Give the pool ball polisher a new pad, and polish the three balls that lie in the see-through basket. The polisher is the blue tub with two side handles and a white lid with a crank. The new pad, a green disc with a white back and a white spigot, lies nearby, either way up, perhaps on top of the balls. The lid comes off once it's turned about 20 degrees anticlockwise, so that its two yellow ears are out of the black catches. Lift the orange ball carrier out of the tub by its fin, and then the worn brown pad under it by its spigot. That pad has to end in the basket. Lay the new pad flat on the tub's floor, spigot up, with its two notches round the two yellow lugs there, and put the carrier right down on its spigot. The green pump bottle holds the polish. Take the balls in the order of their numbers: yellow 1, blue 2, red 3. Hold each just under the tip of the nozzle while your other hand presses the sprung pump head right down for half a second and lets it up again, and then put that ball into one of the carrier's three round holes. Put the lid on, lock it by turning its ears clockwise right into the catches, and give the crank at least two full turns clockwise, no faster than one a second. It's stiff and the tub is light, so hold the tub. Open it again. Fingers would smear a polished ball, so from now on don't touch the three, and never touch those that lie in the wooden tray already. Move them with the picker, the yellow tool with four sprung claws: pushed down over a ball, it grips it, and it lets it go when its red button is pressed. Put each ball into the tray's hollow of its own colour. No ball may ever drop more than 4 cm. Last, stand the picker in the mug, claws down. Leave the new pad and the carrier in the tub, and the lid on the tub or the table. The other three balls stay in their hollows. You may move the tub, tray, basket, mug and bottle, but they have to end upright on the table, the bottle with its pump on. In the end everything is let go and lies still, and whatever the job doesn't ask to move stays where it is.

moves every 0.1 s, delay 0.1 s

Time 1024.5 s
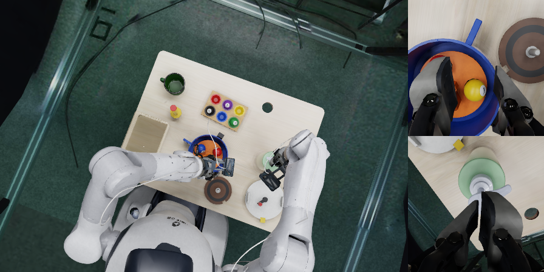C585 R563813256481597482435501576000e551726196 L514850249555583496489503401036e439730250

L501511463500508502500
L500515464500508503500
L500511476500505502500
L500513482499505502500e504513507
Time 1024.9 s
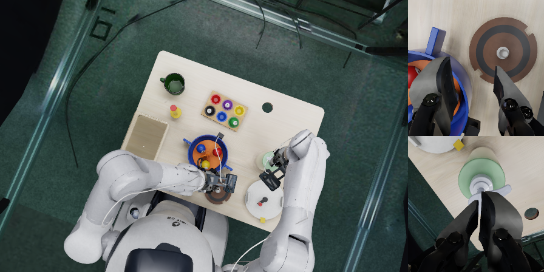C585 R563813256481597482435501576000e551726196 L514854236552585492479503402036e444731248

L500516485499505503500e504517510
L500516484499505503500
L501513487500504502500
L500511489500503501500
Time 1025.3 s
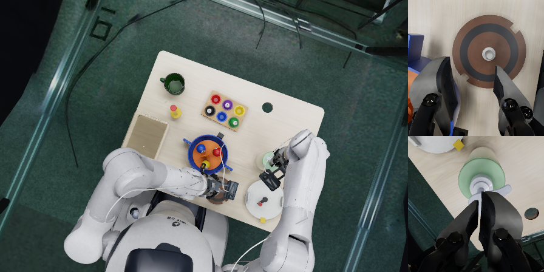C585 R563813256481597482435501576000e551726196 L514859231548587488473502404036e446736250

L500509492500503501500e499512509
L500507494e496513511
L501506495499501501500
L501506495
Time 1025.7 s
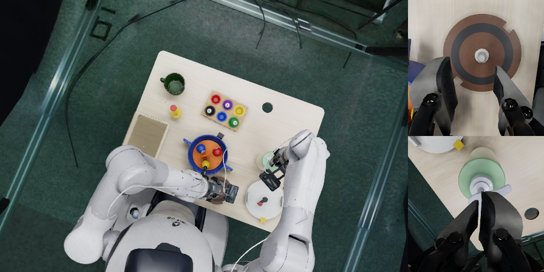C585 R563813256481597482435501576000e551726196 L514862228546588487469502405036e447739252

L501506496499502501500
L500506496e498510507
L499506498500502501500e497510508
L500504497
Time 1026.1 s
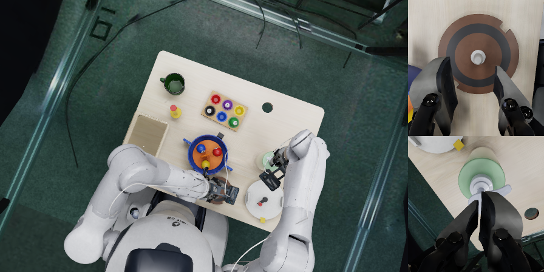C585 R563813256481597482435501576000e551726196 L514864227545588485467501406036e447742253

L501502498
hold
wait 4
L500506499
L500512499
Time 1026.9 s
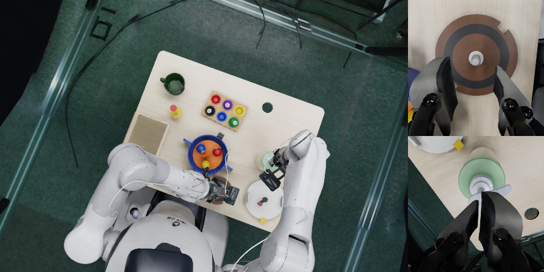C585 R563813256481597482435501576000e551726196 L514865226544588485466500406036e447744254

L498523500
L498530501
L497530500
L498526500e505524504
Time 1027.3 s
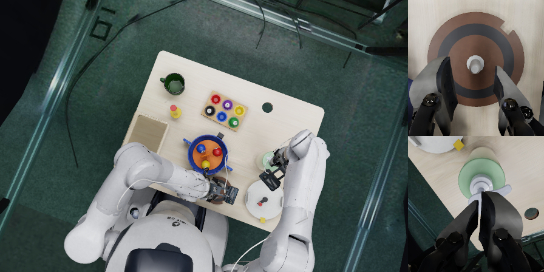C585 R563813256481597482435501576000e551726196 L514874226545588484466501406036e450750255

L499518500e502517504
L499512500
L499505501500500501464
L499502501500501500464
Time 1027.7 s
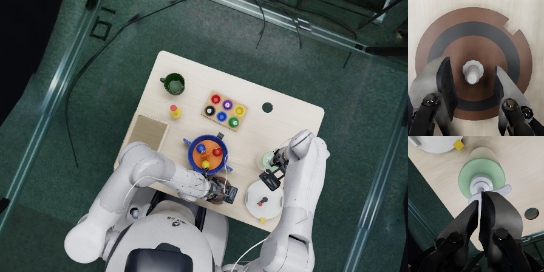C585 R563813256481597482435501576000e551726196 L514880226544588484466500406030e451756256

L499501501500500500476
L499500501500500500487
L499500501500500500487
L499500501500500500488
L499498501
L499496501
L499488501
